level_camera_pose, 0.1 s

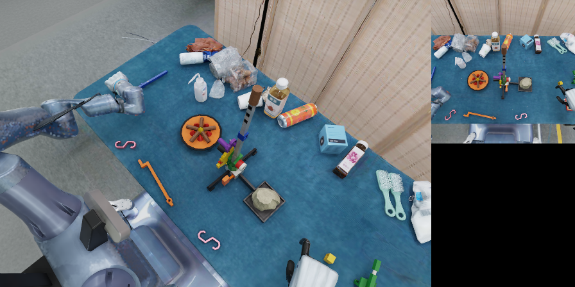R 203 680 41, -7 76 65, 38 -58 72, 51, tips -10 90 125, -22 133 145, -24 79 88, -41 80 80, -57 82 66. L -353 833 691, 36 88 31, -67 0 75, 30, tips 0 96 122, 19 122 149, 19 78 80, 37 82 73, 54 83 64. Camera 850, 0 89 46, 100 0 0
R551670260493576565538442572051t500500500i500500500m500500500r500500500l500500500 L412708423536588531433500575030t500500500i500500500m500500500r500500500l500500500

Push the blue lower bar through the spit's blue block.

R551670260493576565538442572049 L413710423535588531434500575026t500500499
